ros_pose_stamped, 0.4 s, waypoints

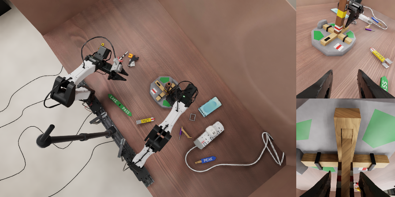R 419 -26 78, -6 48 -87, -99 -11 0, 33. L 255 198 155, 48 -80 -36, -77 -58 25, 33. Camera 181 -132 1406, 8 12 -99, 81 -58 0
right_pose: {position: {x: 0.4187, y: -0.0262, z: 0.0778}, orientation: {x: -0.722, y: 0.644, z: 0.189, w: 0.167}}
right_gripper: {position: 0.0335}
left_pose: {position: {x: 0.2546, y: 0.1983, z: 0.1546}, orientation: {x: 0.767, y: -0.304, z: 0.450, w: 0.342}}
left_gripper: {position: 0.0328}

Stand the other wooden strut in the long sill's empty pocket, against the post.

right_pose: {position: {x: 0.4287, y: -0.0387, z: 0.1145}, orientation: {x: -0.720, y: 0.644, z: 0.193, w: 0.172}}
right_gripper: {position: 0.0338}
left_pose: {position: {x: 0.2541, y: 0.1979, z: 0.1545}, orientation: {x: 0.767, y: -0.306, z: 0.450, w: 0.340}}
left_gripper: {position: 0.0331}
